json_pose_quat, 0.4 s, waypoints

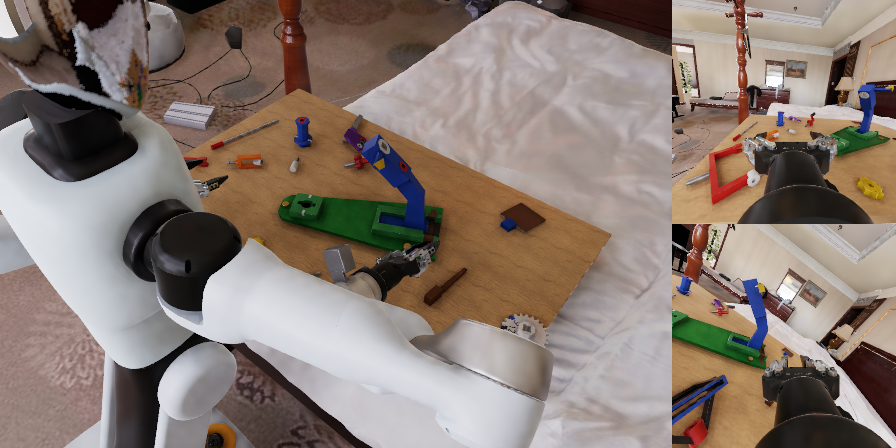R 445 -249 250, 98 2 -19, 13 -80 59, 31. L 340 286 198, 99 -3 -13, -2 -100 9, 101. Camera -198 -616 1003, 52 49 -70, 69 -72 0
{"right": {"position": [0.445, -0.249, 0.250], "rotation": [0.197, 0.729, 0.250, 0.605], "gripper": 0.031}, "left": {"position": [0.340, 0.286, 0.198], "rotation": [0.043, 0.751, 0.023, 0.659], "gripper": 0.101}}

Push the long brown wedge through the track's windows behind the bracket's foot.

{"right": {"position": [0.422, -0.258, 0.224], "rotation": [0.099, 0.847, 0.111, 0.510]}}
